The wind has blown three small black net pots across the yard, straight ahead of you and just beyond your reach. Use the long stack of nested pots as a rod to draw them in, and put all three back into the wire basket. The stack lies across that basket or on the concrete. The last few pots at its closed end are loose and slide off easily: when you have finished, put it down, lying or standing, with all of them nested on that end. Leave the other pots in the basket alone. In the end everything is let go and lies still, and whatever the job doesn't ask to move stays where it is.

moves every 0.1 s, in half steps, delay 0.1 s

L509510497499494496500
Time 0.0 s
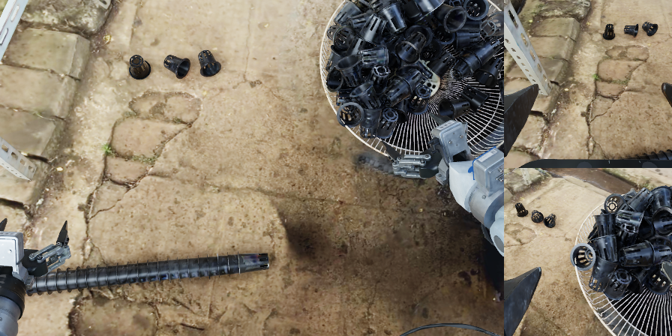C575 R566750336460558571587498550102e635704201 L407752295501560580600502497101e411705144

L517520495498488489500
L543540489498476477500e528522493
L557556486498464469500e544532492
L575570479494462464495
L579568482494460464495
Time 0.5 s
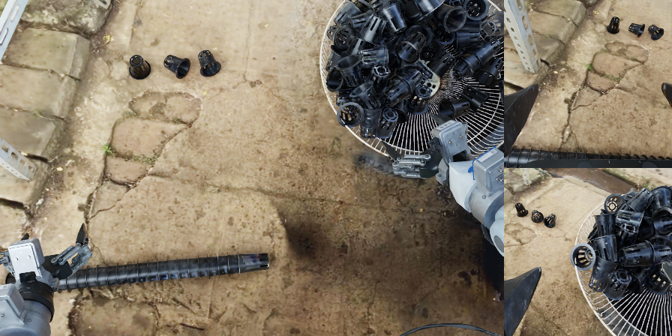C575 R566750336460558571587498550102e635704201 L414762292494563578597485520101e419711143

L580566484494458464494e580554504
L580566484495458462500e568542508
L581568482490460464495
L579570482488458465500
L580568484488458467495e583540525
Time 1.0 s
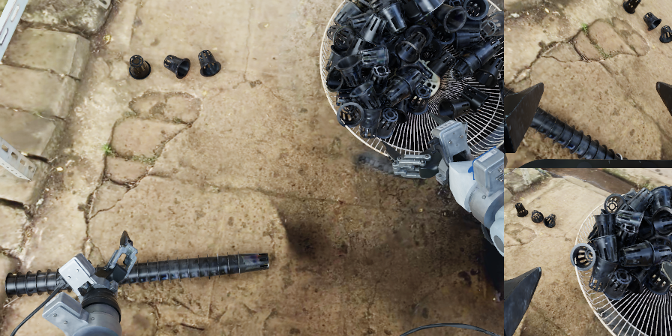C575 R566750336460558571587498550102e635704201 L432780287485572568572461557093e443726145

L581570482486458467500e564532528
L583568481481460468500
L587566481477460469500
L586564483475460471495e560536560
L586564483472462473495e538534568
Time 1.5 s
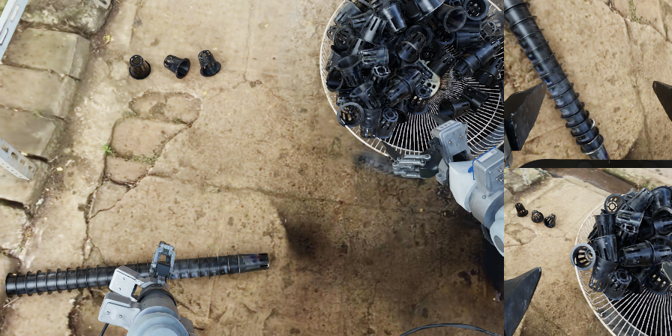C575 R566750336460558571587498550102e635704201 L453797281484586548531459586089e466735154

L573578489471464479495
L568590496471462480500
L541592499478468488500e479530571
L517584507484476497500e471524558
L502564502487486502500
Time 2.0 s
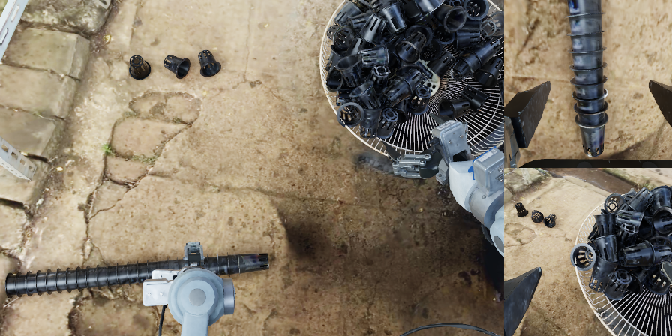C575 R566750336460558571587498550102e635704201 L468818279488597522494477597084e471743171

L504540503494494501500
L502518500e475506512
L498506500e472504507
L495500503
hold
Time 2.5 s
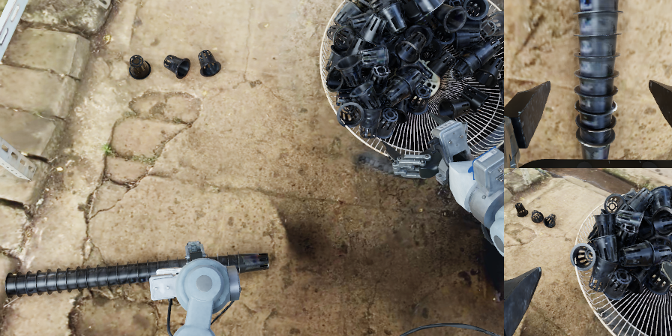C575 R566750336460558571587498550102e635704201 L468825279486597518489481598084e466745177

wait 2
L498512502497500504500
L497524504497500506500
L495546507496502511493e467510535
L490564510492502519493e460512552
L486566512492504519492
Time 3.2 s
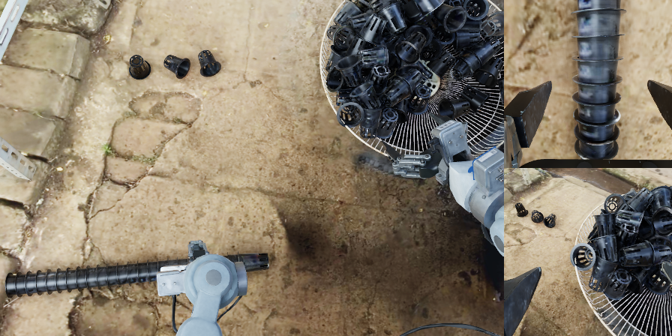C575 R566750336460558571587498550102e635704201 L467831280480597515490482598081e464746181

L492556511493504515495
L495540503494502511500e476506540
L499524504497500508500e465504534
L491510503499502504460
L500504500500502500460
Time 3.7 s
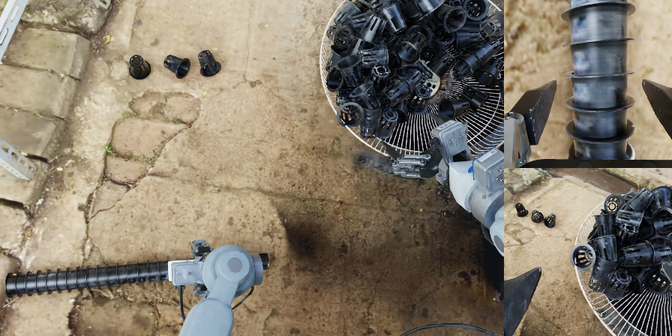C575 R566750336460558571587498550102e635704201 L465842282470595512493486599069e459748191

L498500500500500500460
L500500500500500500460
L500500500500500500460
L500500500500500500460
L500500500500500500460
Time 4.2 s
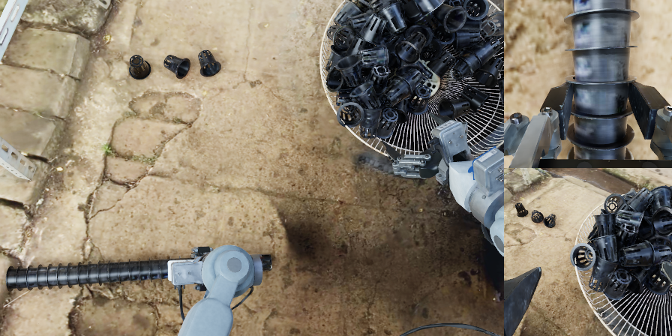C575 R566750336460558571587498550102e635704201 L465842282470595512494486599044e458748191

hold
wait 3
L503484496500502500490
L503468494500506498490
L510442490498524498490
L517422485496538497490e431490479
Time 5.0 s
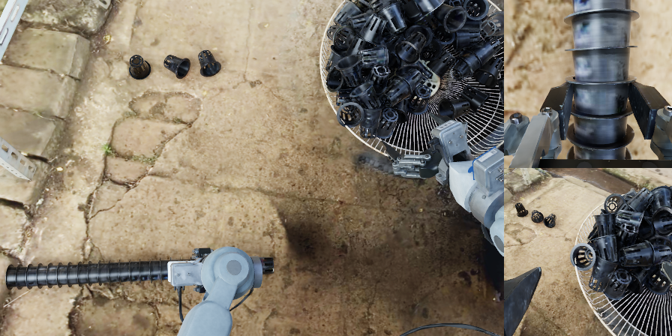C575 R566750336460558571587498550102e635704201 L466838280472595512498487599044e455747189

L523430488498544498490e425488486
L522446492498546498490
L522462490496546499490
L518468493496544501490
L513472496496542501490
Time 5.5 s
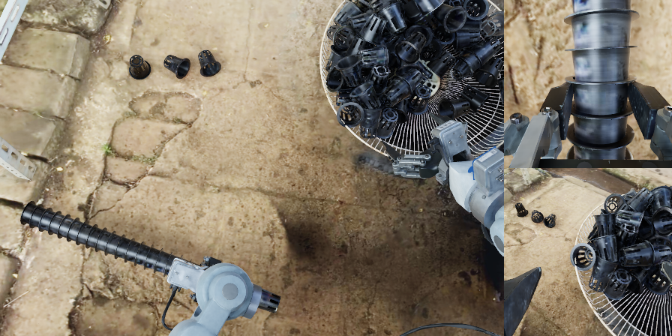C575 R566750336460558571587498550102e635704201 L471825276479596516537492593044e441745186

L506472499496542501490
L493474507495542503490
L485476516495542505490
L457480535495542507490
L436486547495542507490
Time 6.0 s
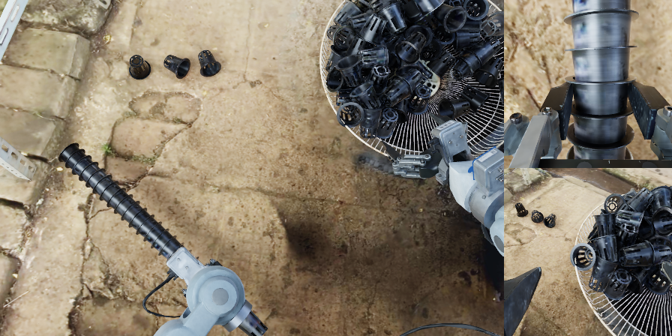C575 R566750336460558571587498550102e635704201 L470820276484597517570499571044e429741190

L411488563496540509490e440474538
L404490568496540511490e435468545
L399492577498540512490
L396492581498542512490
L393494584496540509490e423440567
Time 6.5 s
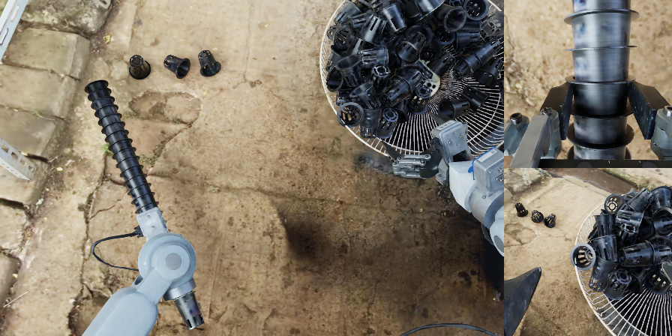C575 R566750336460558571587498550102e635704201 L449818292483597520592508538044e413732202

L388494591496538509490e411414587
L382492602500538510490
L385492605500536510490
L383494605500532510490e447368623
L380494610500530510490e475382613
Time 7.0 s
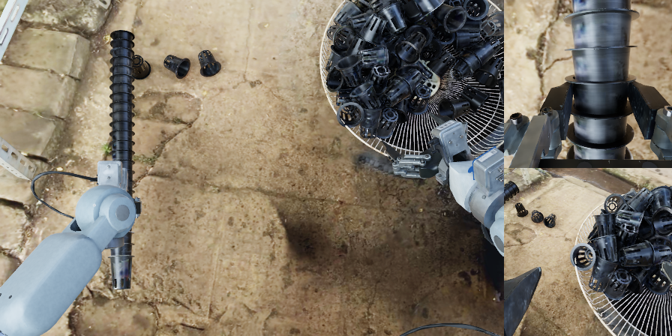C575 R566750336460558571587498550102e635704201 L426818316488596523599512502044e395710225

L381498608500526510490
L395502607503522509490
L422512592503516505490
L436518582502510502490e546486573
L452518564e547490565
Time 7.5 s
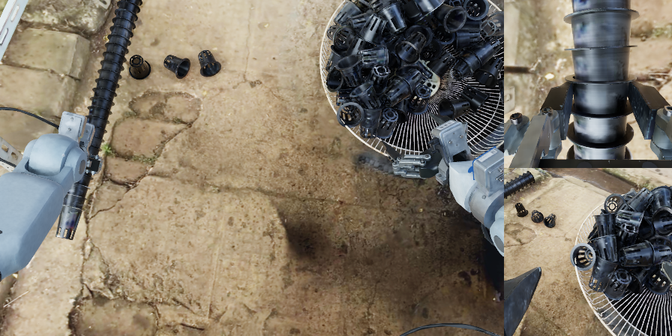C575 R566750336460558571587498550102e635704201 L405820341491596527597515480044e397696247

L455510555503502505490
L468506533
L480504519
L490502510
L497500506e504492509
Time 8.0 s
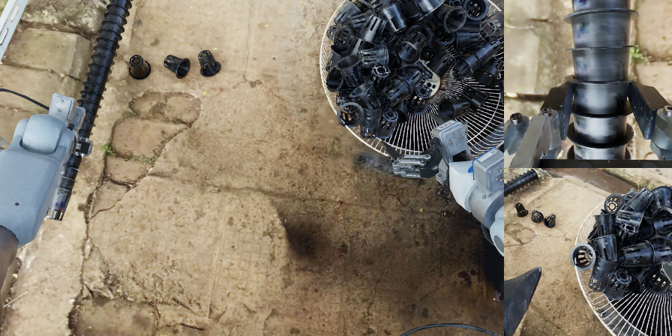C575 R566750336460558571587498550102e635704201 L399823350490595528596516479044e405696257

hold
L497496506
L501496506
L501496506
L499496506
L501496506
L501496506
L501496506
L501496504
L501496504
L499496504
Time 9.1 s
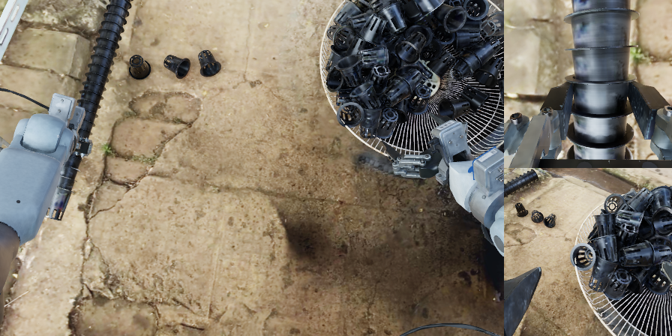C575 R566750336460558571587498550102e635704201 L398823350490595528596517479044e406695258

L497498504
L497498504
hold
hold
hold
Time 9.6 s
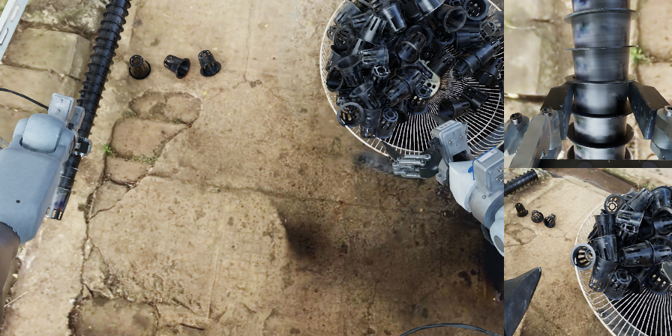C575 R566750336460558571587498550102e635704201 L398823350490595528596517479044e407696258

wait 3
L502508500
L502520500
L501546496498502502490
L495566493
L496568491495504503490
L489562492495508505490
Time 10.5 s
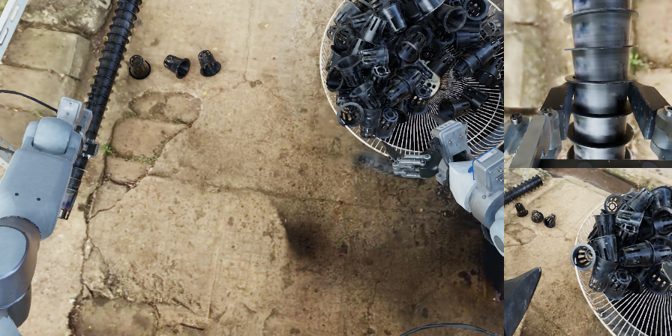C575 R566750336460558571587498550102e635704201 L401832351491596528596516476044e414701261

L491534496499518506490
L491512494501524506490
L495500493501526504490
L509500496501526504490
L513502496501528504490
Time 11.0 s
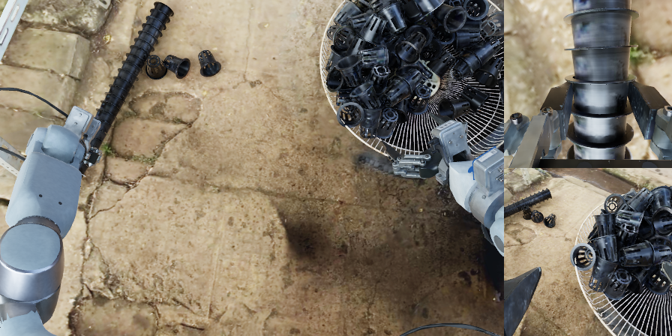C575 R566750336460558571587498550102e635704201 L401838351493595530589520458044e421706262

L515502497500528502490
L509500494500526502490
L507500493501526504490
L513502486501528504490
L520502481500528502490
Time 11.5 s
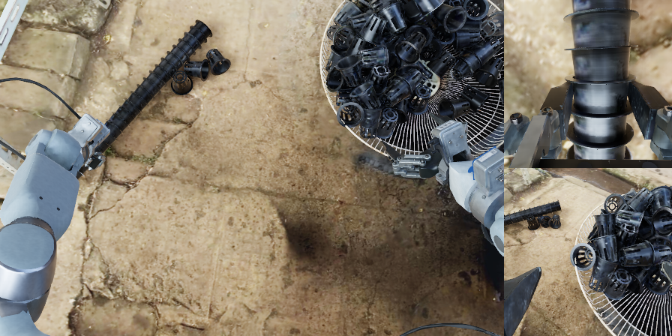C575 R566750336460558571587498550102e635704201 L405838351498595532574523437044e417703262

L523502474500528500490
L524502468500528500490
L528502460500528500490
L532502457498528500490
L535502452498528500490
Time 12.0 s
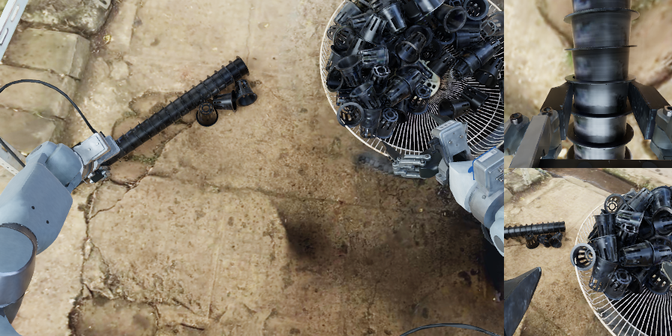C575 R566750336460558571587498550102e635704201 L411838344506594532555524420044e411698260

L536502450500526500490
L534502447498522500490
L534502447498520498490e471488479
L528500458500518498490e473492479
L523502462500512498490
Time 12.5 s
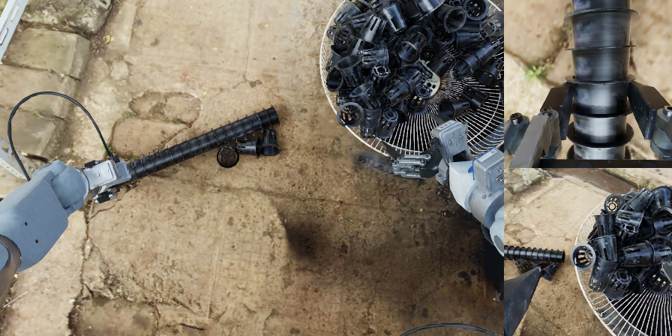C575 R566750336460558571587498550102e635704201 L419838333512595530536524410044e404693257

L524502470500510500490
L517500475498508500490
L507500483498506500490
L502500488
L499502492
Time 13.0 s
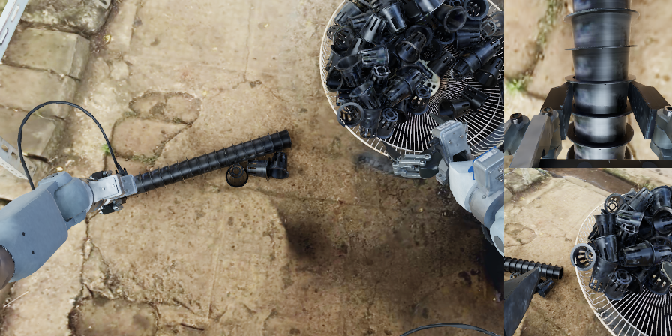C575 R566750336460558571587498550102e635704201 L423838327515595529529523407044e402691256

L499502496
L496500497
L496500497
L496502497
L496502497
L496502497
L496502497
L496502497
L497502495
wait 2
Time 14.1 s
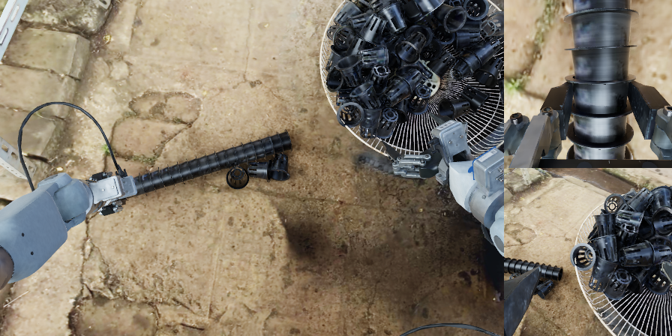C575 R566750336460558571587498550102e635704201 L423838326515595529529523407044e401691255

hold
hold
L501500508500498498490
L499500518498494498490
L500500545496486497490
L500498565495482495490
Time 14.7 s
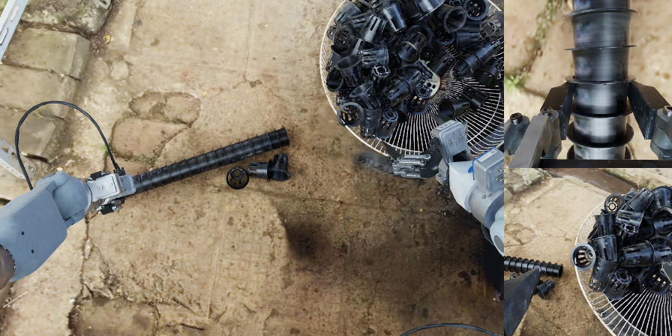C575 R566750336460558571587498550102e635704201 L422839328515595528533522408044e403692256

L498506555497486495490
L490518535501490496490
L494520509
L499512504
L503502505500500498536
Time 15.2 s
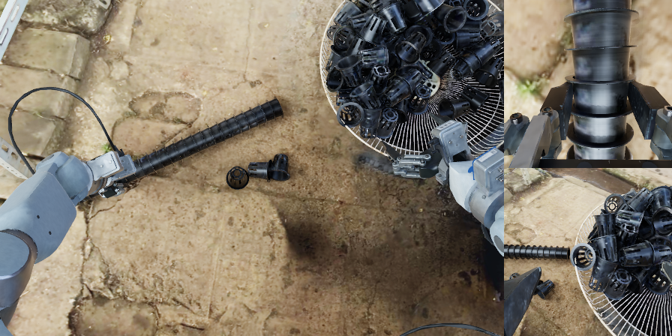C575 R566750336460558571587498550102e635704201 L422841336516595527541518411044e410699259

L503500505502500498535
L504500503500500500531
L504502499500500500513
hold
L504500499
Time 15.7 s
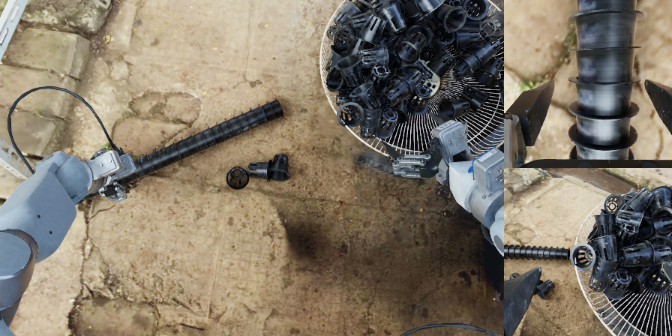C575 R566750336460558571587498550102e635704201 L422841337516595528542519411078e410699259

hold
hold
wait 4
R485512495 L497486495
R469522492500496500500 L495472493
R430546481502490502488e519486532 L491440484
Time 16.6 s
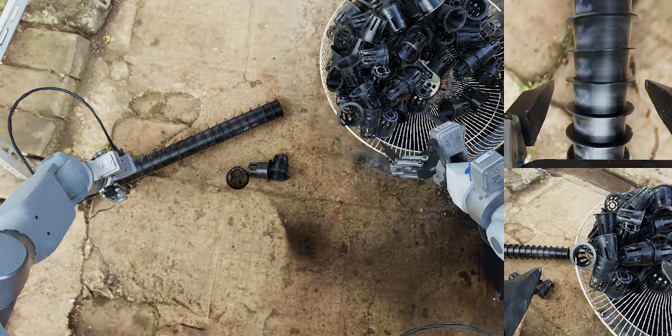C575 R564751336460558571586498550102e635705202 L422840336516595528542519411078e407696258

R407566477502488502488e518492546 L494416477
R394592469498484500484 L494400456506494489500
R394594477499480496490 L502398435514488480500e398432392
R400602482497476491488 L498406410517482475500e398448355
R406606489498474487493 L511404408522480469500
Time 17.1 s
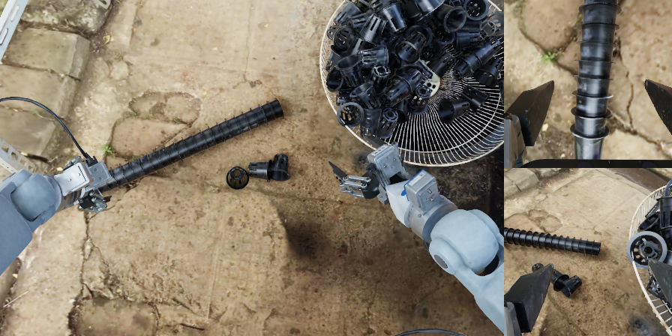C575 R540770331451558565578496562082e634709214 L415818325520591536550522416078e388680242

R415616497496472479492e469550590 L512418423519484475500
R420622502494468475495e461548601 L512434435514486480500
R431624512496464469495 L515454462511492486500
R440632516496462465500 L507474475506496491500
R451628524497460463500 L508488491503498494500
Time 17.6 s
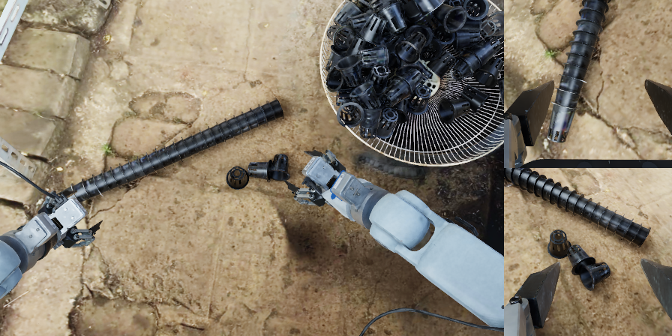C575 R519800330449571548554483582072e624722236 L415801309529581551565523427078e376671214

R459628525495460460500 L503496496
R469606525496468465500 L504498501
R476588520497474471500
R487562514498484479500
R494538511498490487500
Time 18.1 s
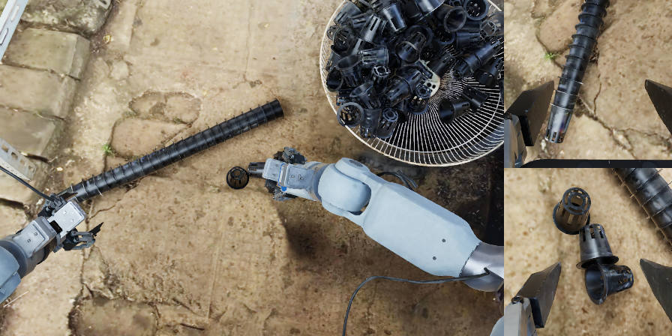C575 R509826335460586532520474595071e607728259 L416800309530580552565522428078e376671212

R499518504499496494500
R500506502
hold
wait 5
R495510503
R493518507
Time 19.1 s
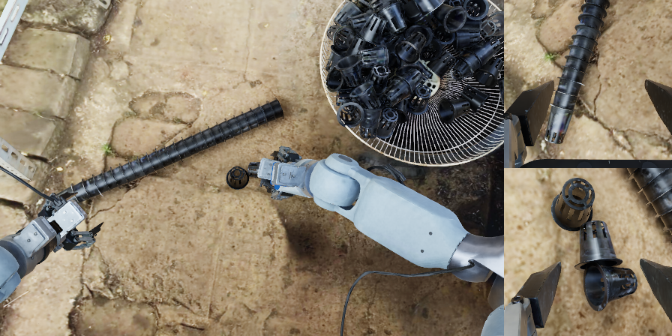C575 R508830336462588530517474595071e603729263 L416800309530580552566522428078e376671212

R481536513
R476550518
R479552516
R489546516
R494530513
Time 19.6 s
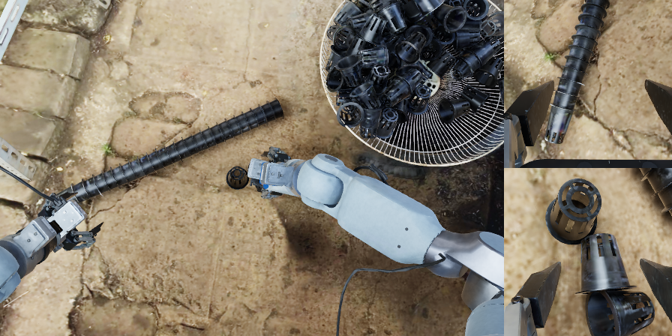C575 R503840339462587530516474595071e594732265 L416800309530580552566522428078e376671212

R495518507
R497508506500500500460
R499502504500500500460
R500498502500500500460
R500498502500498500460
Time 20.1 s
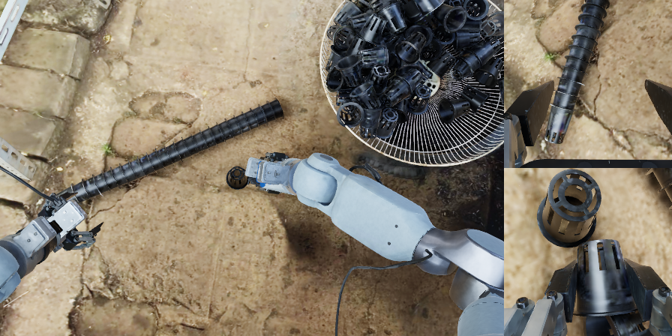C575 R502844340463588530517474595041e590733266 L416800309530580552566522428078e376671212

R498498502500498500460
R500498502500500502460
hold
hold
hold
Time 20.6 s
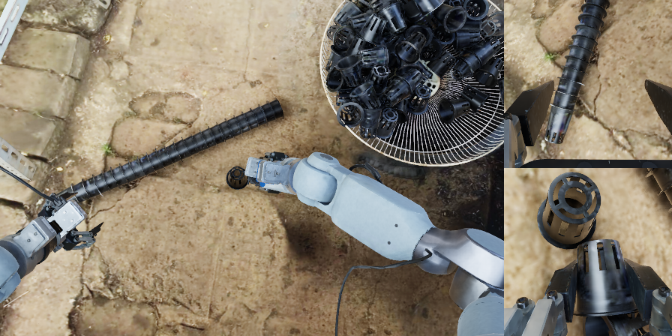C575 R502844340462588530516474595041e591733266 L416800309530580552566522428078e376671212

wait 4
R496482497
R494462497
R493418495501504504490
R496384489503510509490
R523370484505522517490
R545372478507534528490
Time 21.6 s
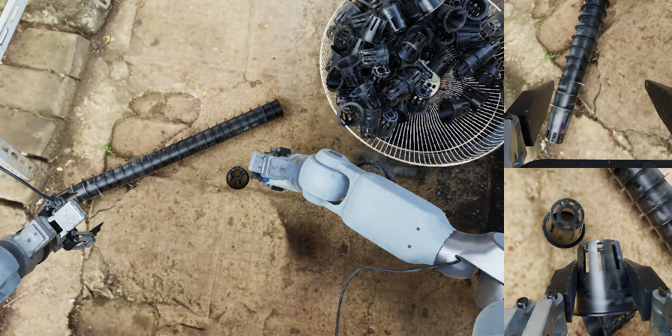C575 R504827339461586533524475594041e601730261 L416800309530580552566522428078e376671212

R566380471507538530490
R565378469505538529490
R569378476505540527490
R573380479507540528490
R586392483506542525490
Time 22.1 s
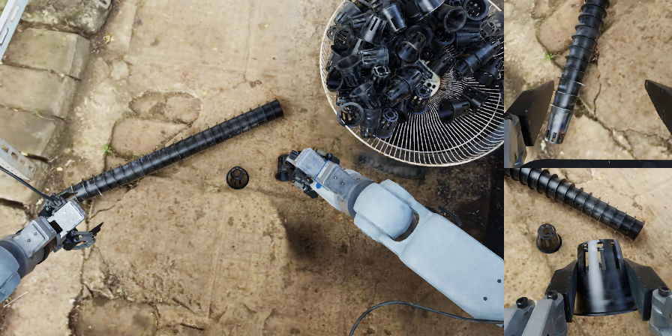C575 R522797333457573552562482577041e621725235 L416800309530580552566522428078e376671212

R597400489504542523490e555444412
R612418500501540518490e553436432
R620434510500540512490
R629458519499538508490
R632474524497536506490e530450469
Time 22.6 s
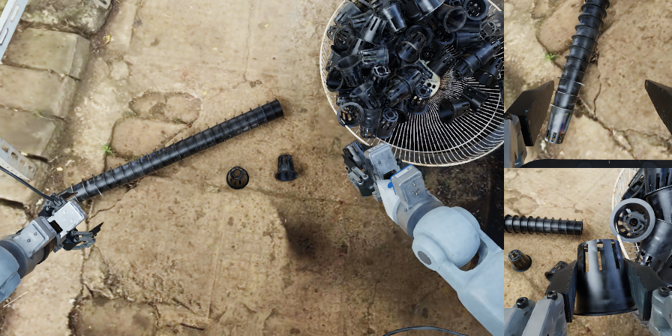C575 R551776333468566567588495547041e632713214 L416800309530580552566522428078e376671212

R638488533493534503490e534448492
R638498535492530499490
R641502538492532499490
R642504536492534501490e519470508
R642504536492532499490e527462521
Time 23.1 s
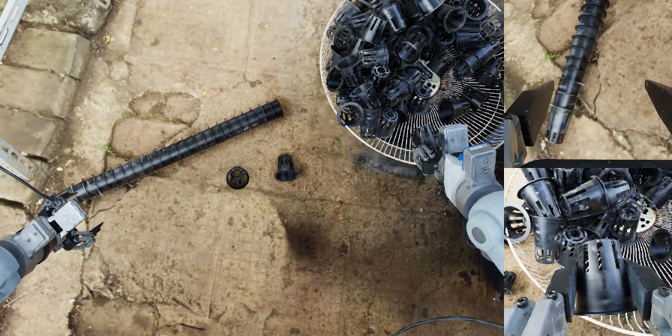C575 R585774342486570570598501519041e637705210 L416800309530580552566522428078e376671212

R642504536492530497490
R624530535486530499490
R609550536482528501490e515486564
R571572533480520500490e518480582
R546586527478514496490
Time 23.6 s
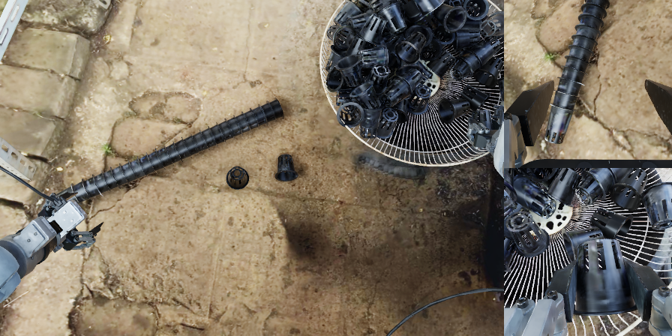C575 R614781351503578562600502493041e641701220 L416800309530580552566522428078e376671212

R518582515480508498490
R508564514484506501490e494504558
R504542509490504500490e504484547
R511524506494502497490
R502514500496500499516
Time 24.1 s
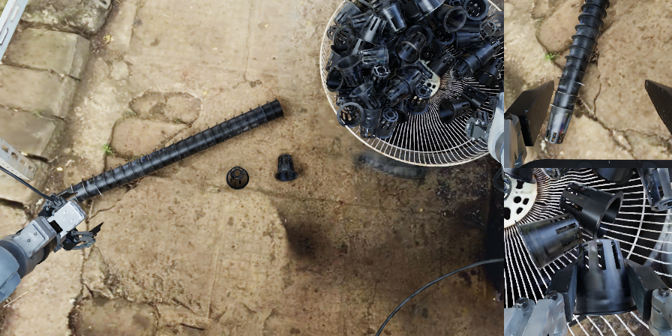C575 R619797355507586551599500487041e640701234 L416800309530580552566522428078e376671212

R500508498498500500516e503494507
R499506496498500500513e503492505
hold
hold
hold
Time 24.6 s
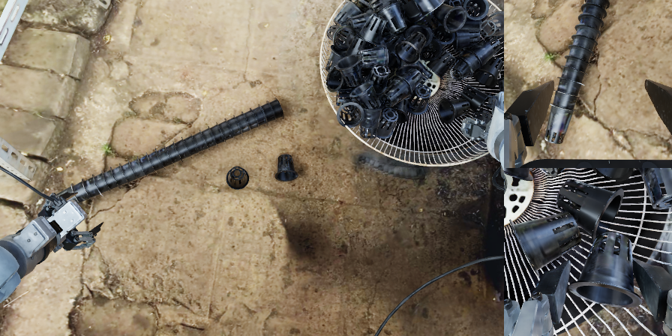C575 R619798355507587550599500487055e640700236 L416800309530580552566522428078e376671212

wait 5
R499486494506506499500
R500470488510510500500
R492434476523518498500e525454464
R492402468531528496500e524454447
R445406453529520497500
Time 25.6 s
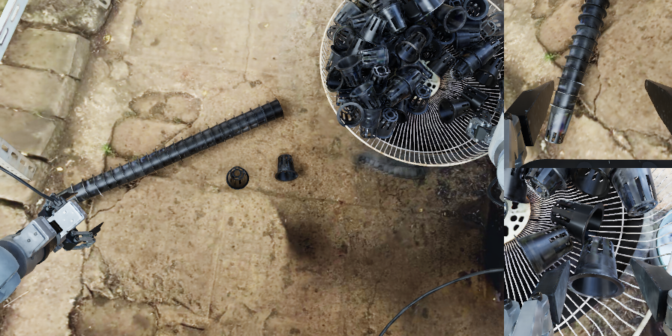C575 R621788352516580558597500474055e643697231 L416800309530580552566522428078e376671212

R413418452527514499500
R378452457514500501505
R358480466504486503505
R355492472502482502506
R359496470502484500500
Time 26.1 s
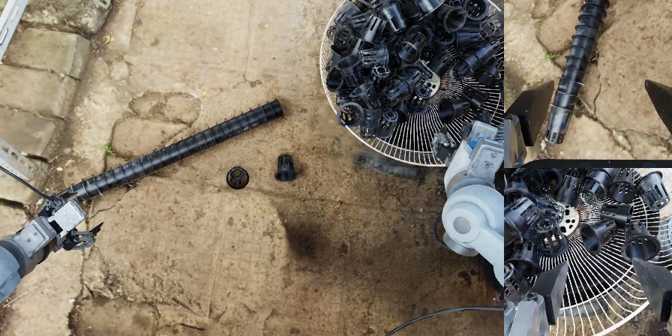C575 R597775341520570568596502470059e640702224 L416800309530580552566522428078e376671212

R357496470502484500505e452576508
R357496470500482502500
R359504472497482504505
R362510475498482502500
R367534480493480503500e426572513
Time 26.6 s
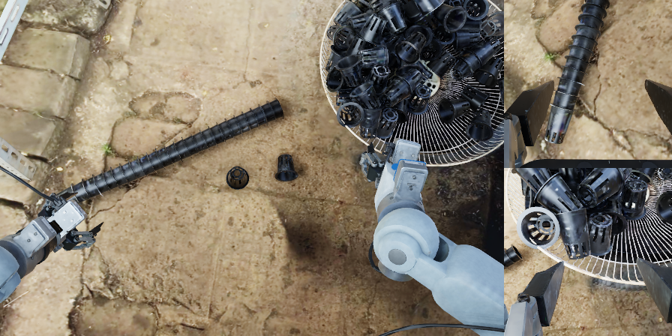C575 R562775334510571570599501485066e628719228 L416800309530580552566522428078e376671212

R374554487489480504500e428564515
R397582497485482505500
R411600506483482505500
R439620513479484504500
R450628517477484506500
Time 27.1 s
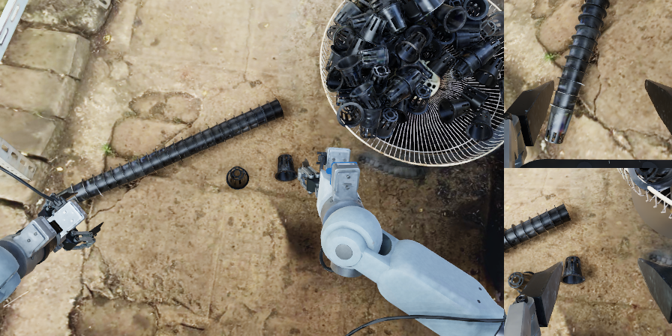C575 R533794332494579561600505503067e612732235 L416800309530580552566522428078e376671212

R467628523477486504500e477504559
R470628521477486504500e476500567
R480608521481488503500
R485590516485492503500
R490560510489496502500
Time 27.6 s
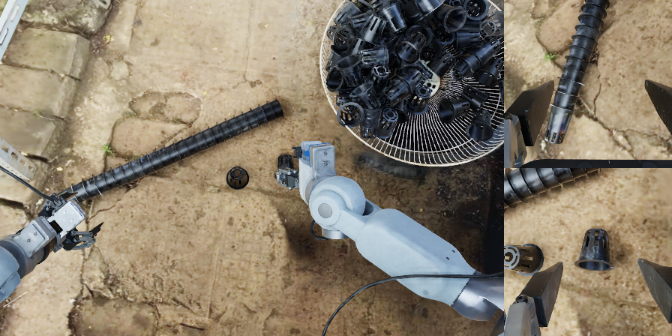C575 R522823336482588544598513515067e605734247 L416800309530580552566522428078e376671212

R497538508494496499500e493490537
R497516506e503488529
R503506505
hold
hold
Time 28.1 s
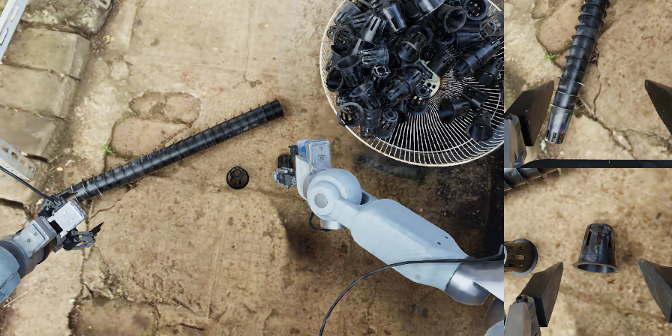C575 R521830337481590540598514516067e603733253 L416800309530580552566522428078e376671212

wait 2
R497508506
R497518508
R493538515500502500500
R492554521e470504529
R494554519498504500500e470502531
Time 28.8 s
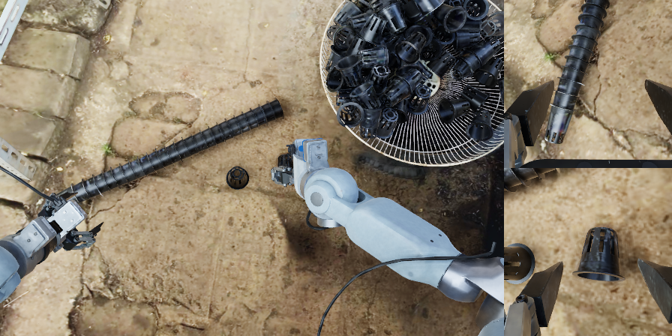C575 R520835340480589540598514516067e600734255 L416800309530580552566522428078e376671212

R501546518
R498532512
R501520508
R501508506500500500460
R500502502500500500460
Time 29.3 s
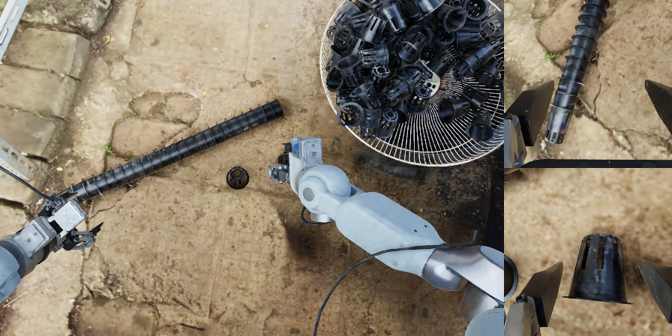C575 R519843343481590540598514514062e594735259 L416800309530580552566522428078e376671212

R500500500500500500460
R500500500500500500461
R500500500500500500461
R500500500500500500461
hold
